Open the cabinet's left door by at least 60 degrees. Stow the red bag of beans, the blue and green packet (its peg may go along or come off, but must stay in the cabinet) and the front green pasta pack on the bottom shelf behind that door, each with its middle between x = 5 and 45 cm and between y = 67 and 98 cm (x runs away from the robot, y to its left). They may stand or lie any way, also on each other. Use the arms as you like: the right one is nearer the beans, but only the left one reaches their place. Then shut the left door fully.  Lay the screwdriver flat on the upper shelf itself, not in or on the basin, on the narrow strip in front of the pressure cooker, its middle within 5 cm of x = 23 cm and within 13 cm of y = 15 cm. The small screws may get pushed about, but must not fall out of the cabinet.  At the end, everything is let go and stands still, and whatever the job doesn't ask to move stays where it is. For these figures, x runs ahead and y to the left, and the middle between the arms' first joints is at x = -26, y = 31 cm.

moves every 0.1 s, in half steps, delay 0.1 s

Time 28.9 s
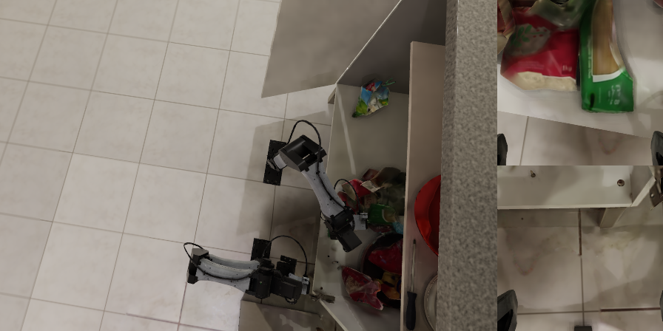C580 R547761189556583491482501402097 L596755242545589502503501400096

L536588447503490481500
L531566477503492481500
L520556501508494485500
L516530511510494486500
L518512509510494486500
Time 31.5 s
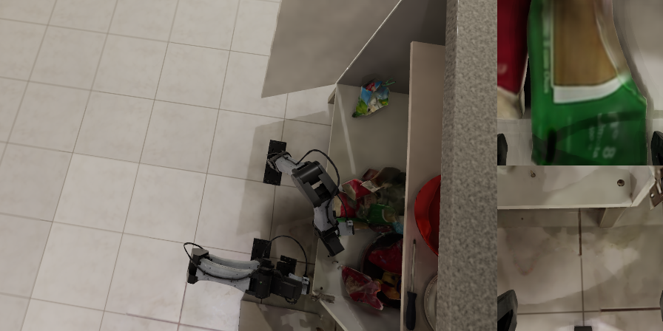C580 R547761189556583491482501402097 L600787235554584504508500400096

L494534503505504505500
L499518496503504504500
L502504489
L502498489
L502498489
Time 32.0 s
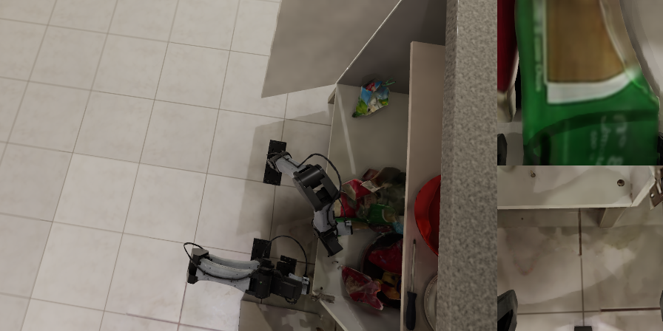C580 R547761189556583491482501402097 L600790235553584505508501400096

L504498489
L504498489
L502498489
L502498489
L503500491
L501500494
L499500496
hold
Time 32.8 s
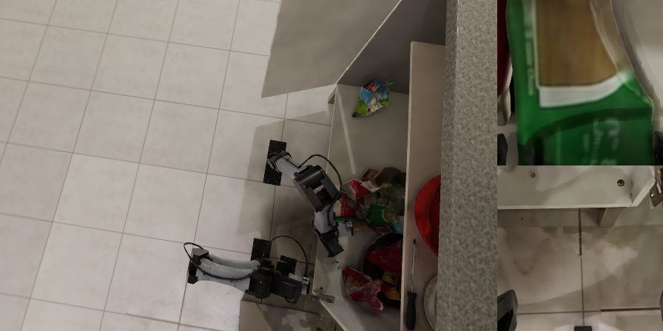C580 R547761189556583491482501402097 L601790235553585505506502400096

hold
hold
hold
hold
L500500500500500500460
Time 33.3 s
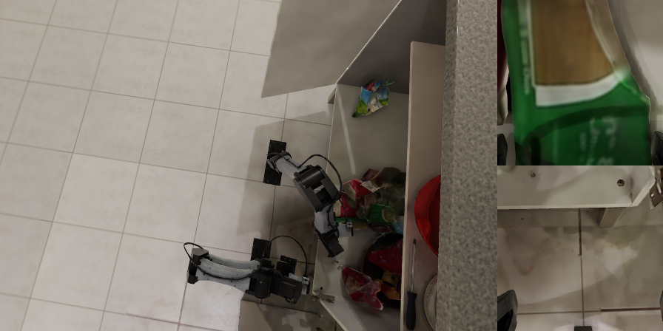C580 R547761189556583491482501402097 L600790234553585504506502400096

L500498500500500500460
L500498500500500500460
L500498500500500500460
L492494491500500500460
L484492480
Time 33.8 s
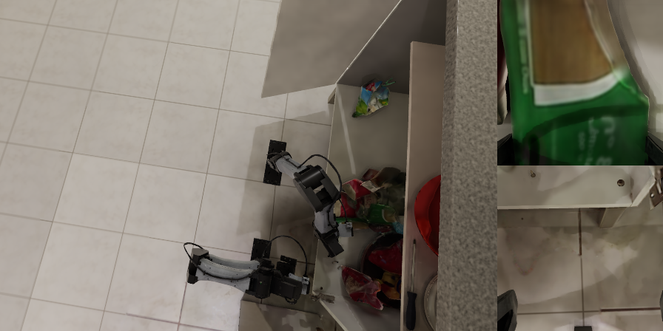C580 R547761189556583491482501402097 L600790234552585504505502400082

L479486473
L474480466
L475450470493498497490
L480420475493496493490
L486384476488494490490
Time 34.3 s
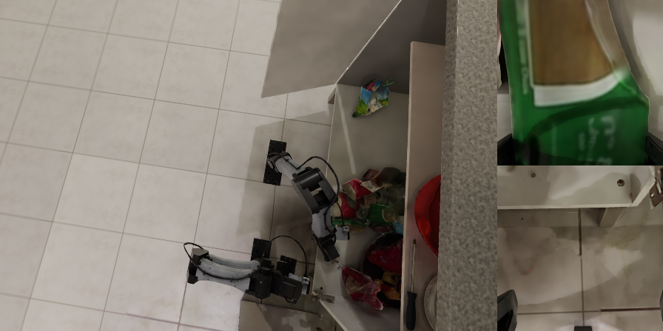C580 R547761189556583491482501402097 L594789232548587508503508400081

L492352475484494487490
L505330483477492482490
L515322495474492476490
L521336527478492477490
L523352553482492479490
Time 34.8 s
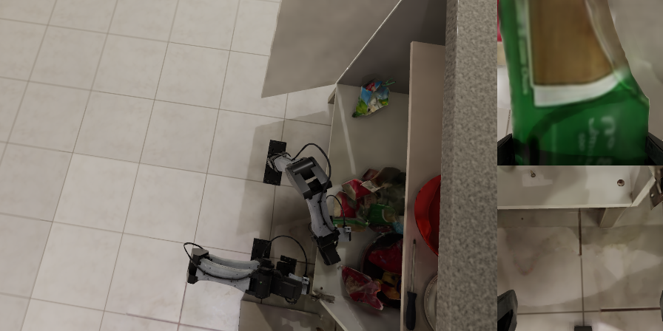C580 R547761189556583491482501402097 L588770235545589509502509400081

L524380549484494480490
L528406548489494482490
L522442537495496485490
L518462525498496486490
L516470520498496486490
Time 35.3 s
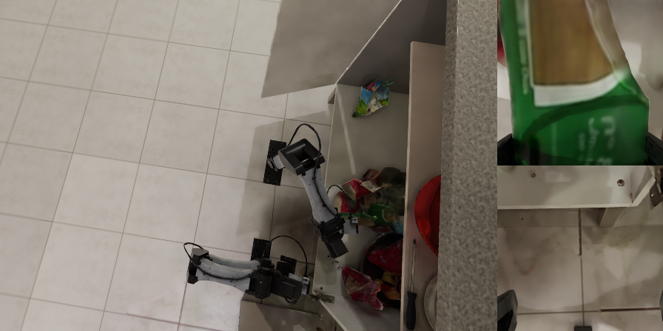C580 R547761189556583491482501402097 L589755241547588504503503400081

L516470520498496486490
L517470519498496486490
L517468517495496485490
L517470515496494487490
L516476509498496488490
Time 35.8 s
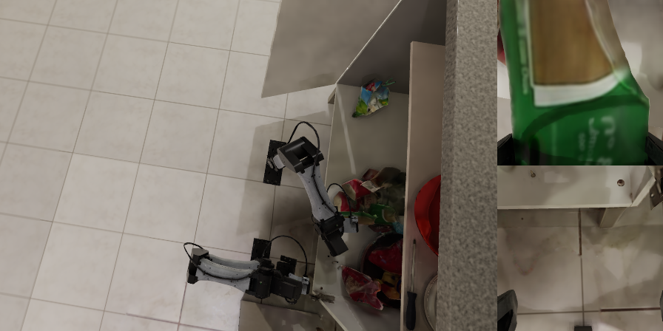C580 R547761189556583491482501402097 L589753242548588503503502400081

L513488506501496492490
L508496501
L504498499
hold
hold
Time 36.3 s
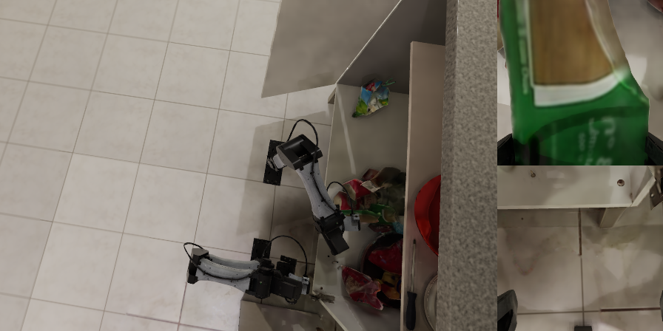C580 R547761189556583491482501402097 L591751243552585504505502400081

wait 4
L508500521
L514500544
L522500596
L528498629500506502490
L531496645503510504490
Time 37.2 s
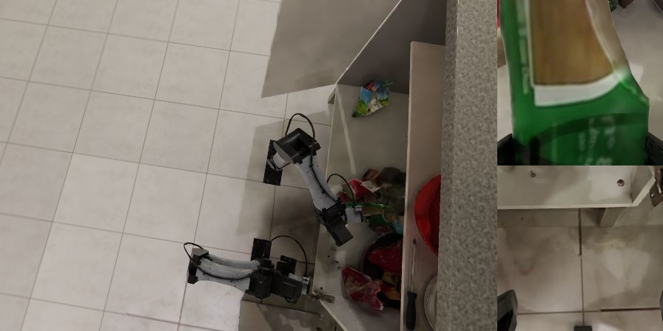C580 R547761189556583491482501402097 L595751254553585505510500400081

L529500645505516505490
L527508635505522507490
L526516629504524510490
L530524619504528510490
L537528609502532510490
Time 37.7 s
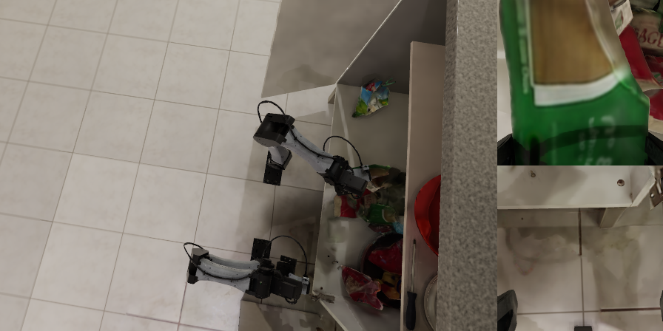C580 R547761189556583491482501402097 L605749289555583510517501401081

L543536598498534511490
L552542591495536509490
L562558579493536509490
L567566572491536510490
L580564567489536506490
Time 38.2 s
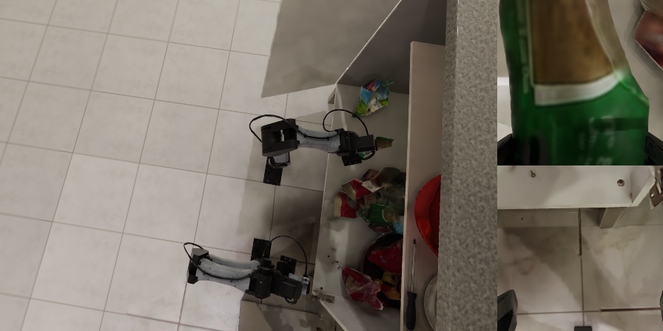C580 R547761189556583491482501402097 L615757319551585513516505402081

L599554566487534498490
L617544567488532490490
L619542567488528488490
L614548560486526490490
L611550556486526488490
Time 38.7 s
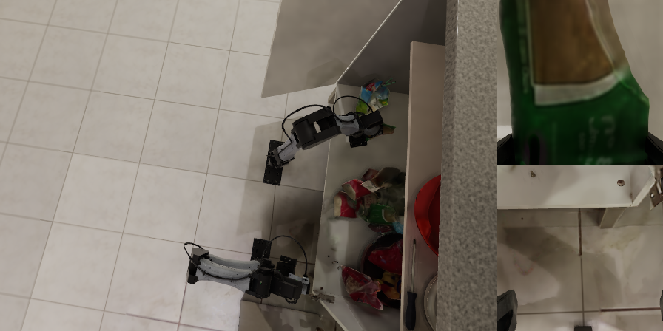C580 R547761189556583491482501402097 L631773342546588511511506401081

L602548539486524488490
L596546526485522486490
L578538505485520486490
L566534493485520486490
L546528482484518487490
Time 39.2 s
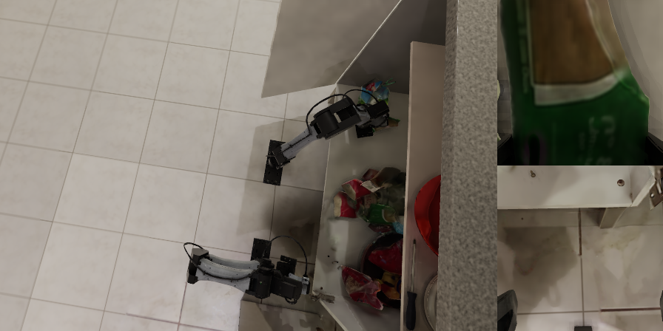C580 R547761189556583491482501402097 L645786355546588510508507401081

L539524477484518487490
L532512474484516489490
L526508471484516491490
L524506472484514491490
L521506470485514492490
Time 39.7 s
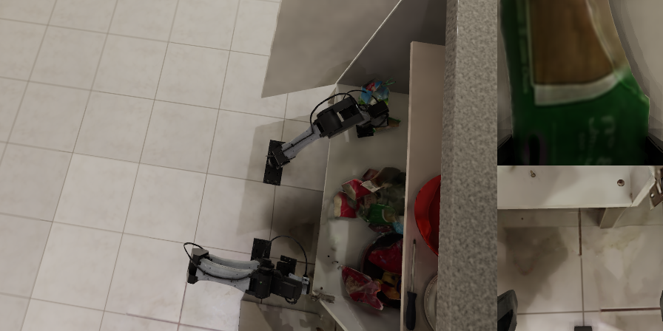C580 R547761189556583491482501402097 L648789356548587509507506400081

L521506470485514492490
L521506470485514492490
L517506471485514492490
L514502473487512494490
L508500476489510496490
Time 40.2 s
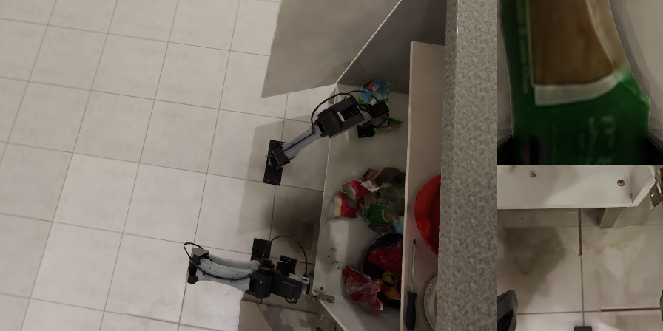C580 R547761189556583491482501402097 L649790355550587505505504400081

L507498483491508495490
L504498487493504497490
L503498493
L501498496
hold
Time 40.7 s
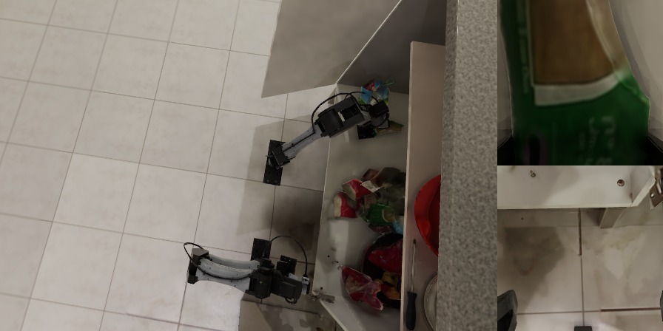C580 R547761189556583491482501402097 L650790352551586500501500400081

hold
hold
hold
L500498500500500500517
L500496500500500500517
L500496500500500500515
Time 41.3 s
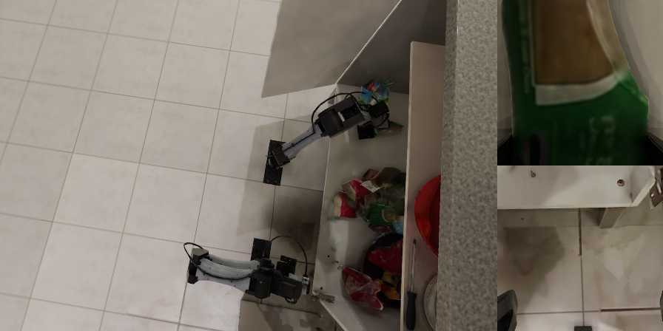C580 R547761189556583491482501402097 L651789352552585499500499400089

L492504501
L474484502503498506500
L460462505503496506500
L444430491505498503500
L430406480
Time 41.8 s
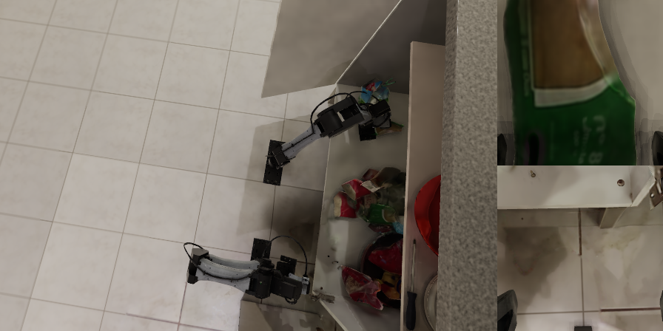C580 R547761189556583491482501402097 L650785351553585497499497400097

L420398447504504499500
L417400419504508499500
L417412394500514500500
L422422377500518498500
L421438371495524495500
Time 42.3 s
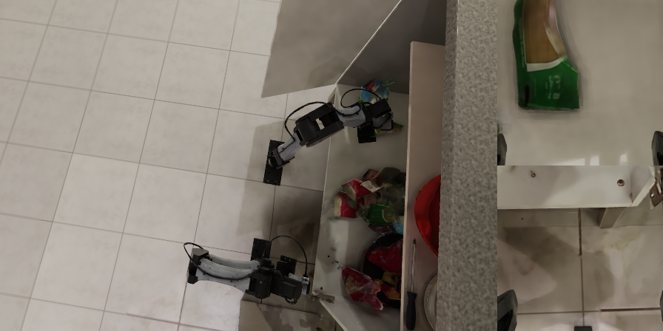C580 R547761189556583491482501402097 L638761339557582496494500400097

L416452366493528493500
L415466358490536491500
L414476350488542490500
L415488344488548488500
L414496342487552486500
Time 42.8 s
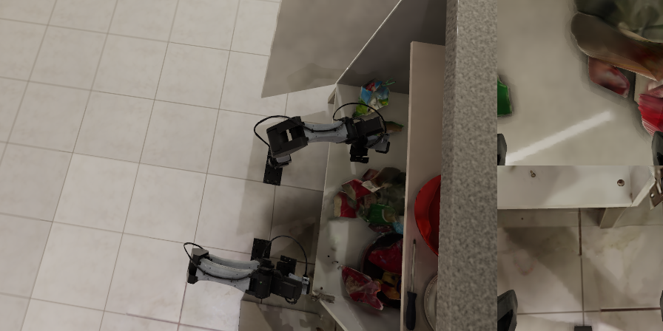C580 R547761189556583491482501402097 L625745311565573478470498405097

L421502343485554486500
L425504346485554486500
L435512347484554489500
L442520348483554493500
L454532348480554499500
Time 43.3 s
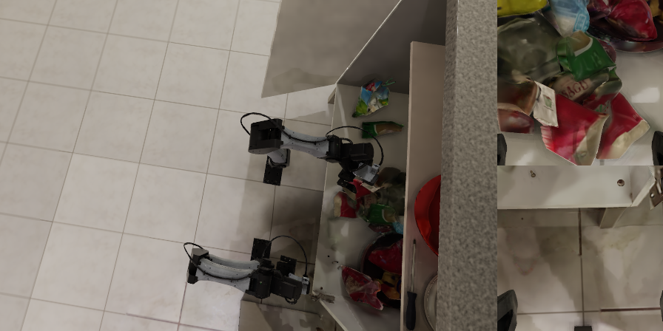C580 R547761189556583491482501402097 L614738277562557446434500425097

L460544349480554503500
L473564350481554509500
L479572351480556512500
L491574349480558514500
L502560345478560512500
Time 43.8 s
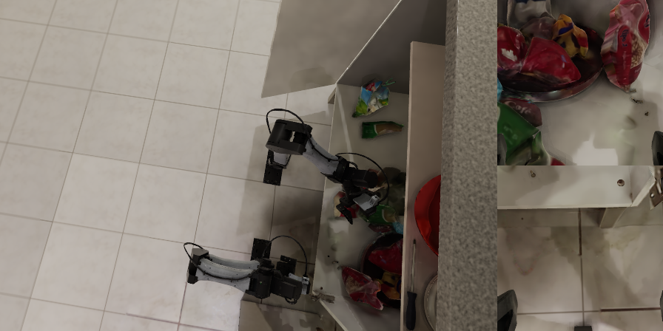C580 R547761189556583491482501402097 L613742244538541417410496457097

L510546342475558508500
L508546342475556508500
L504554355484542511500
L504558367492530512500
L502552402498516511500
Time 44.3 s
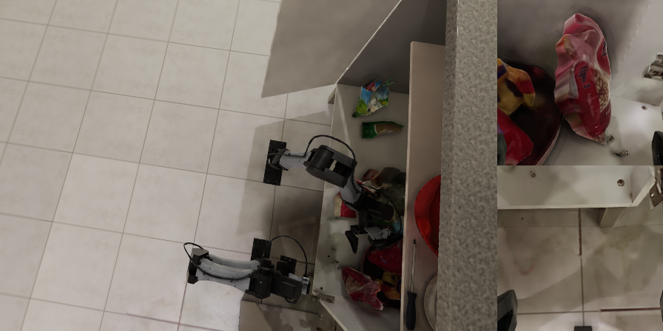C580 R547761189556583491482501402097 L619751211505526403401492493097

L504544428501506508500
L500534464503500508500
L499528482503498506500
L499526492505496505500
L497528494505496505500
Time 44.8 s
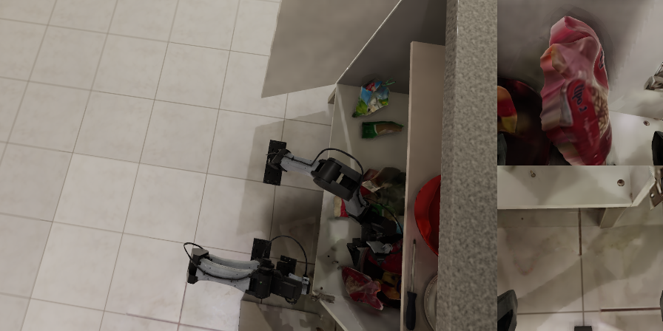C580 R547761189556583491482501402097 L620753200499523403400491499097

L497530496505496505500
L495530497505496505500
L497528496507496505500
L498520500505496503500
L500514502
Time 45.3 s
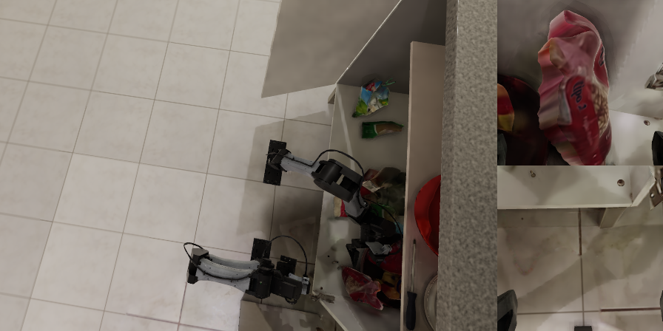C580 R547761189556583491482501402097 L619755199499524403401490499097

L501512504
L498510502
L496508503
L496506503
L496506503
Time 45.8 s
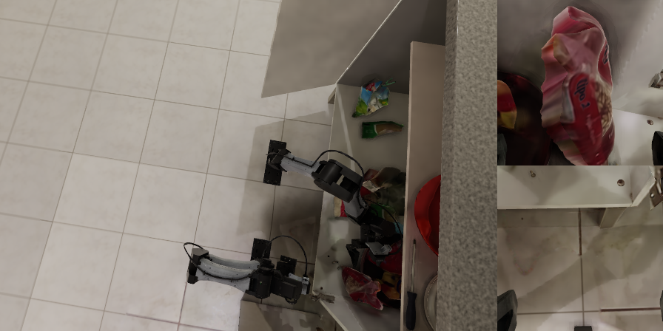C580 R547761189556583491482501402097 L620756199500525403401489497097

L496506503
L496504503
hold
hold
hold
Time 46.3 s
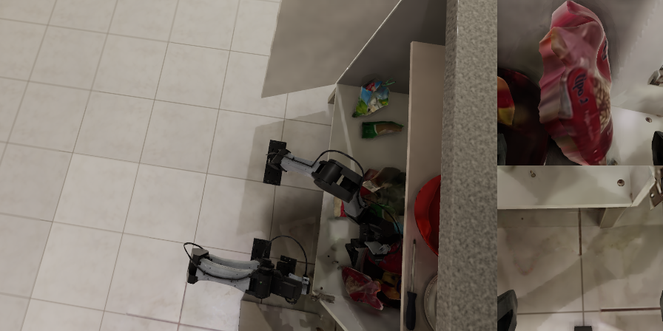C580 R547761189556583491482501402097 L619757199500525403401489497097

hold
L498500478506502501500
L497500458512504500500
L501504425510504496500
L510502401502504486500
L513512411500500488500
L514518427501498492500
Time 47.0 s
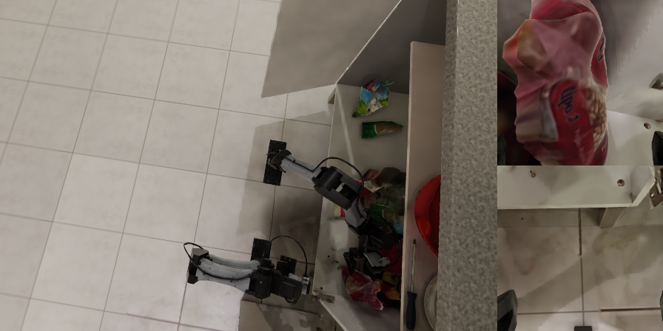C580 R547761189556583491482501402097 L617762188495532405401485500097

L517508444499496492500
L520494452497496492500
L517488457497496494500
L515486457497496494500
L513486469
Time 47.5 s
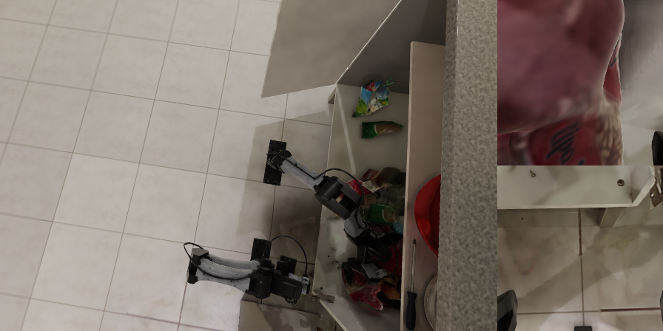C580 R547761189556583491482501402097 L617767178496533406401487500097

L513486480
L514484487497498496460
L512482488497498496460
L510480490497500496460
L510480490497500496460
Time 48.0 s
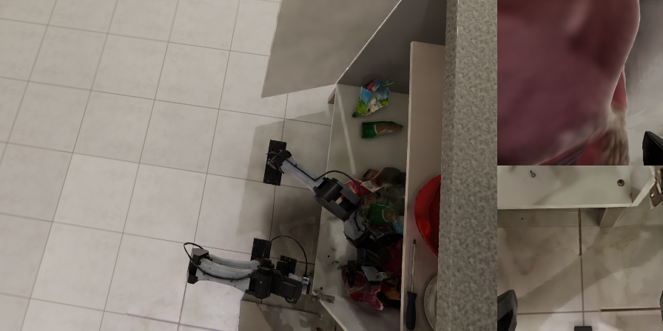C580 R547761189556583491482501402097 L617768176497534406401487499085

L510480490495500497460
L507480493495500497460
L505460495491498497490
L506440497487498498490
L506416497483498497490
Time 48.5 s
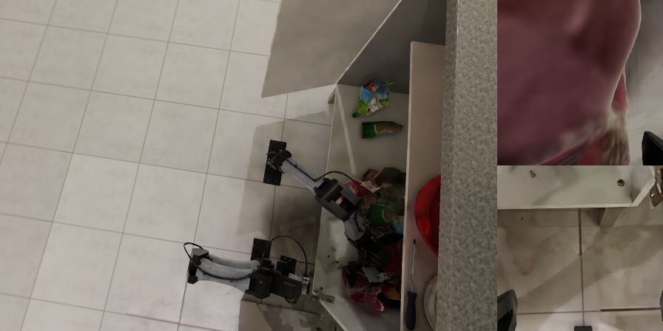C580 R547761189556583491482501402097 L618768175497534406401487498084

L506392497479498497490
L504380497477500494490
L502370500474500492490
L500360500474502488490
L498350500471504487490
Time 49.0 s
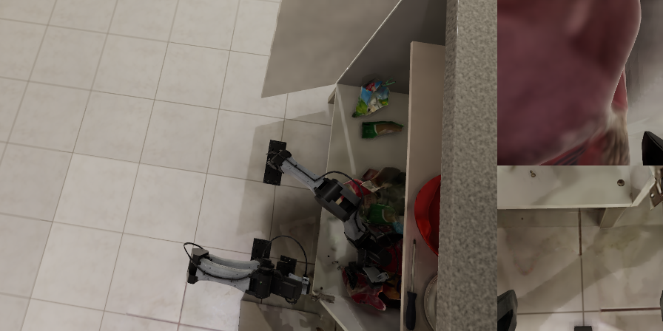C580 R547761189556583491482501402097 L619768175499533405402482495084

L495340505471504485490
L490332512471504485490
L474318539477506482490
L462304561479508481490
L455292581480504477490
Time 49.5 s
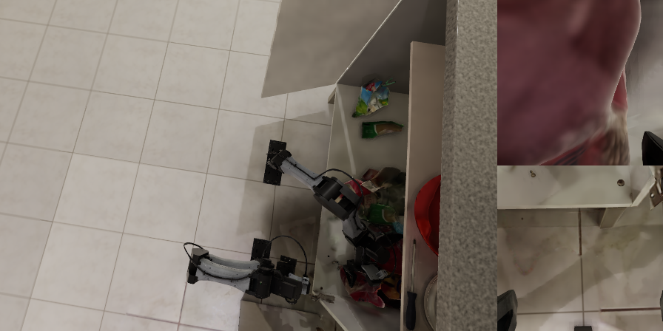C580 R547761189556583491482501402097 L616767179499534406403478493084

L459286590477502473490
L458290611479490471490
L455302627483480470490
L453322632487472474490
L458338625487470474490
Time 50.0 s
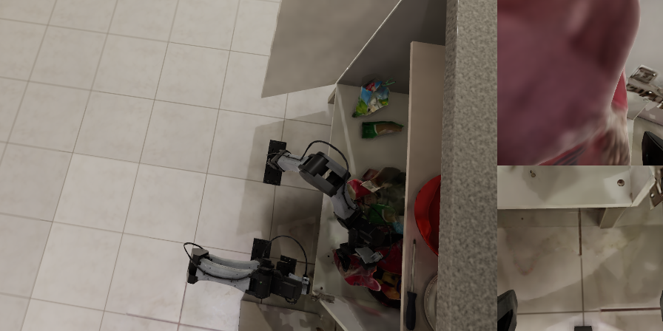C580 R547761189556583491482501402097 L605750200508540408404479483084

L473358594485474474490
L486378571484478476490
L497400541483486481490
L500416526483494483490
L501420516481498485490
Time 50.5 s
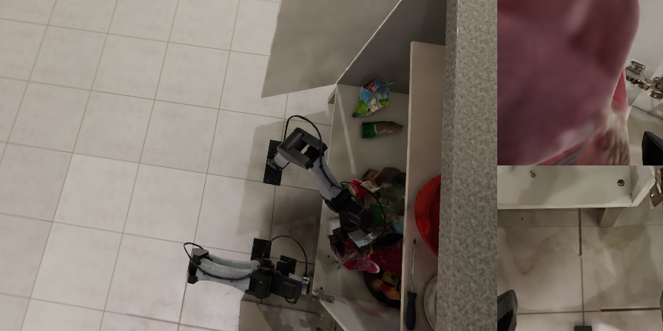C580 R547761189556583491482501402097 L600740214523542412406485468084

L500418512481500485490
L498416511479502483490
L498414511479502483490
L495416507481502483490
L492426503484504487490
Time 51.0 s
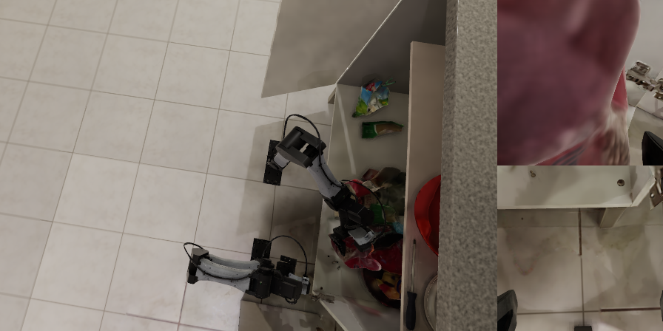C580 R547761189556583491482501402097 L601738216526540412407486466084

L492448499488506490490
L493474497493504495490
L500494498
hold
hold
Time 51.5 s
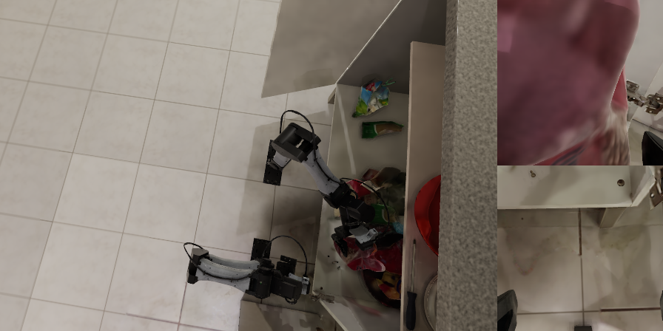C580 R547761189556583491482501402097 L600730216526533409405489469084

L506498523500492500490
L510496545500486500490
L516494595500472500490
L522492630500460500490
L528496653502452502490
L535502656504448501490
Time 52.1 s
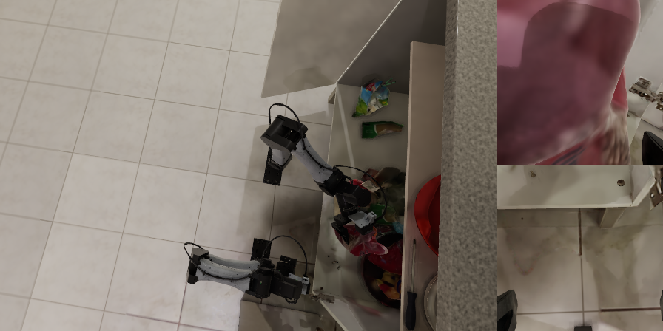C580 R547761189556583491482501402097 L601727232538531413410489457084

L537512656505446503490
L537518656505448503490
L539524656505448505490
L539526656503450506490
L535530648503454506490
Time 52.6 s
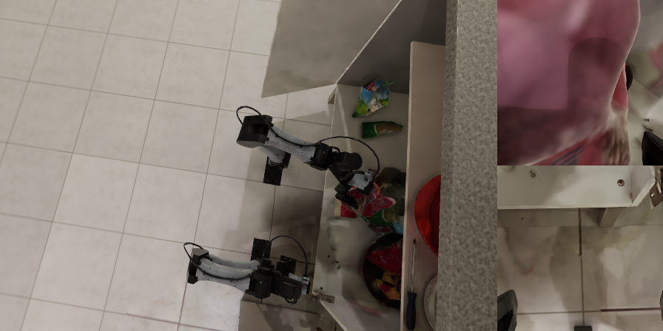C580 R547761189556583491482501402097 L609724267568530433433489427084

L533536645503458508490
L531550637503462508490
L533560634504466510490
L536576628504468510490
L541588623502468510490
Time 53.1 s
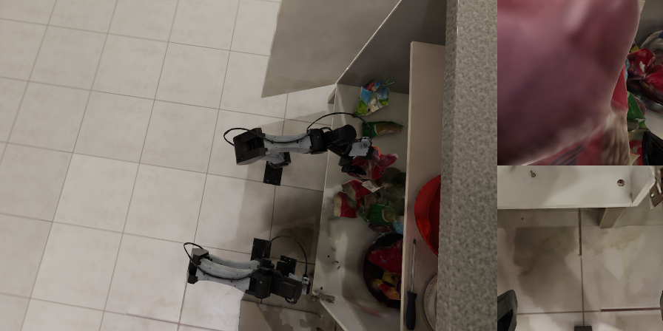C580 R547761189556583491482501402097 L617727300588528461463490408084

L540608619500468512490
L540622617499468516490
L537630611497470517490
L535630608497470517490
L525628587495478517490
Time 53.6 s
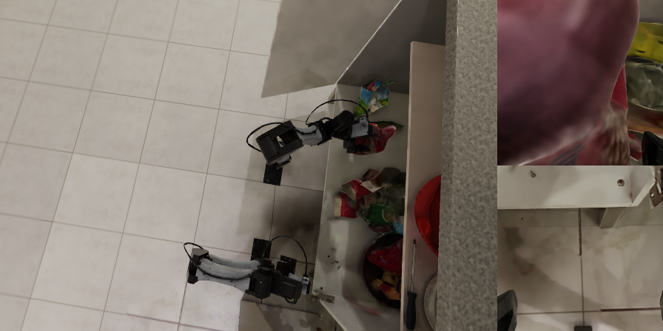C580 R547761189556583491482501402097 L627741326595526484485491401084

L516626570495484517490
L508612545494490515490
L505596528496496513490
L502580510498500511490
L498572502498502511490
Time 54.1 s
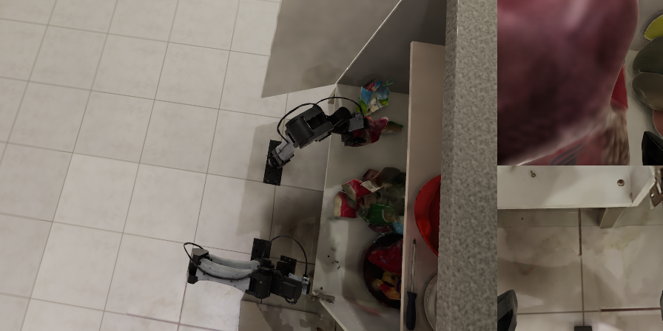C580 R547761189556583491482501402097 L630758338595529493496489401084

L495556497498502511490
L493544495499502508490
L493536495499502508490
L493536495499502508490
L491540493498502511490
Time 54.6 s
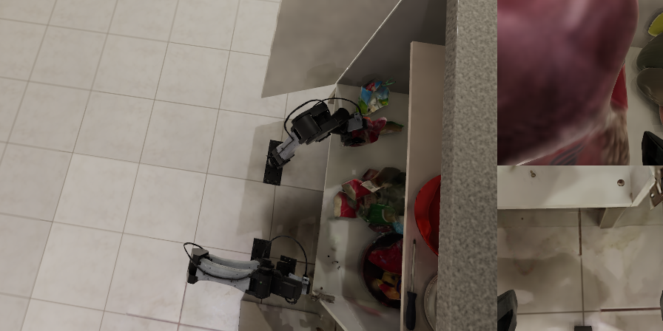C580 R547761189556583491482501402097 L631760339596528493496490401084

L491540493498502511490
L491534495497502509490
L493522495499502506490
L493514495
L495508497
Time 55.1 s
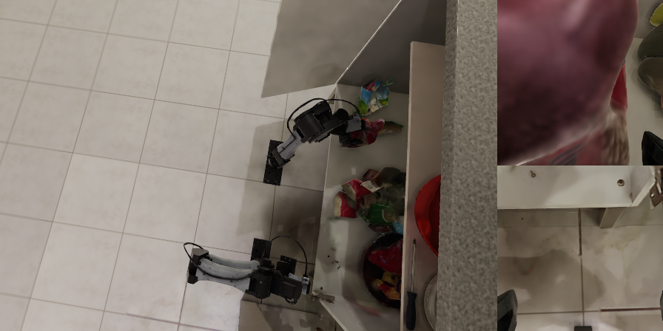C580 R547761189556583491482501402097 L630764339595532492495489401084

L497506496
L498506498
L498504498
hold
hold
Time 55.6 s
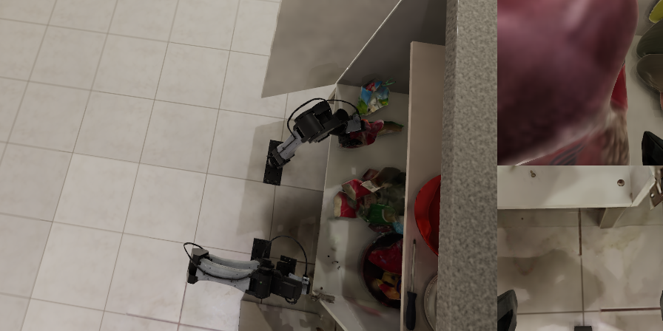C580 R547761189556583491482501402097 L630765338594532491495489401084

hold
hold
L500498500500500500515
L500496500500500500515
L500494500500500500513
L498506502
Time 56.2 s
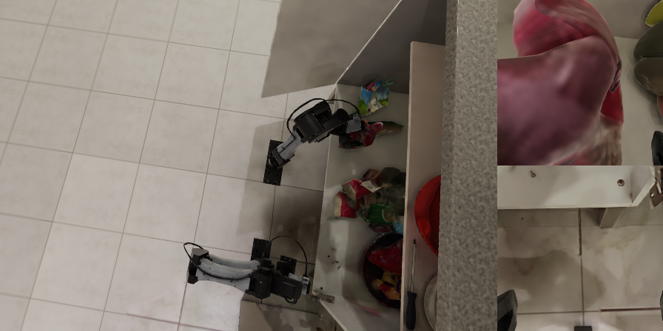C580 R547761189556583491482501402097 L630763338595530490493490401097

L475508506497494507500
L451504510497494509500
L419496512496492511500
L398500507492492515500
L392476510488488522500
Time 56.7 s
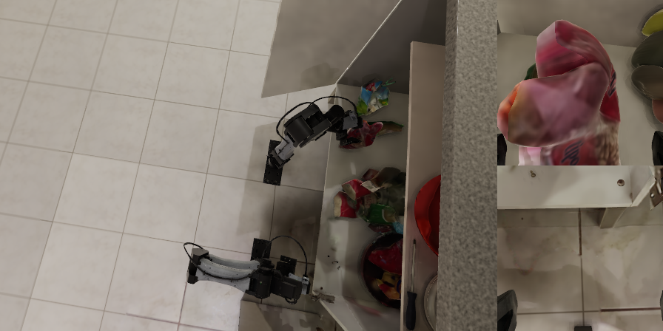C580 R547761189556583491482501402097 L623757340596528492494490401097

L393454516483484529500
L401420525483480531500
L414392541487476529500
L417380551491474528500
L413388551489472532500
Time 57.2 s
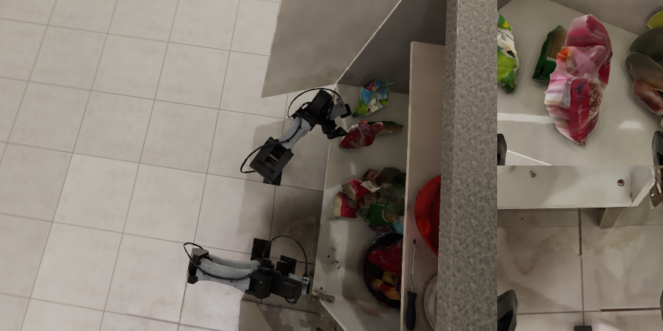C580 R547761189556583491482501402097 L601741344588547497512472405097

L403408551487468531500
L395422550487464529500
L379454551485454521500
L367476553486446515500
L364500547485444509500
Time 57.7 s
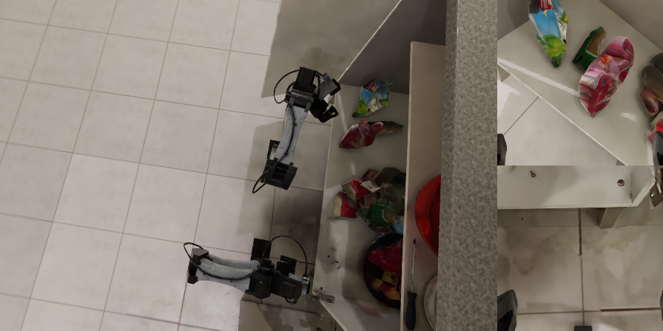C580 R547761189556583491482501402097 L577720355578560516544465417097

L369504542489448504500
L376514543490454504500
L380522549488458502500
L387534554486468500500
L394544555484474499500
